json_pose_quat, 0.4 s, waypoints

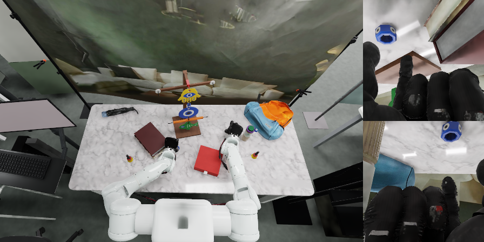R 605 -328 80, 44 27 -86, -72 67 -16, 36, tips -30 -142 183, -22 -180 179, -14 -128 91, -2 -131 77, 6 -133 70. L 471 59 50, 8 -33 -94, 97 24 0, 36, tips -38 141 197, -20 176 195, -29 126 96, -17 127 82, -2 122 75. Camera -26 -5 1291, 49 2 -87, 1 -100 -1
{"right": {"position": [0.605, -0.328, 0.080], "rotation": [0.265, -0.404, 0.875, 0.031], "gripper": 0.036, "thumb": [-0.030, -0.142, 0.183], "index": [-0.022, -0.180, 0.179], "middle": [-0.014, -0.128, 0.091], "ring": [-0.002, -0.131, 0.077], "little": [0.006, -0.133, 0.070]}, "left": {"position": [0.471, 0.059, 0.050], "rotation": [0.135, 0.607, 0.776, -0.104], "gripper": 0.036, "thumb": [-0.038, 0.141, 0.197], "index": [-0.020, 0.176, 0.195], "middle": [-0.029, 0.126, 0.096], "ring": [-0.017, 0.127, 0.082], "little": [-0.002, 0.122, 0.075]}}

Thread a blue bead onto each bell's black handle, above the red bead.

{"right": {"position": [0.609, -0.350, 0.045], "rotation": [0.164, -0.373, 0.911, 0.067], "gripper": 0.039, "thumb": [-0.030, -0.143, 0.183], "index": [-0.022, -0.180, 0.178]}, "left": {"position": [0.470, 0.060, 0.049], "rotation": [0.135, 0.604, 0.778, -0.107], "gripper": 0.038, "thumb": [-0.037, 0.142, 0.196]}}
